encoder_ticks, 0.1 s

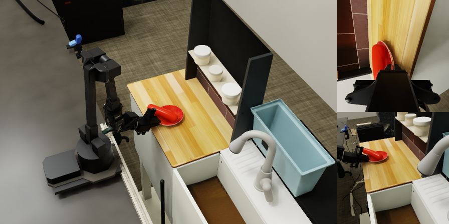R joints 17 7 81 0 -58 93, 221 64 16, 84 20 -50, -48 -11 -87, 5. Camera -106 -815 1030, 27 64 -72, 92 -39 0
2246,2126,2972,2049,1384,3102,5

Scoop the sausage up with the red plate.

2232,2127,2976,2035,1383,3099,0
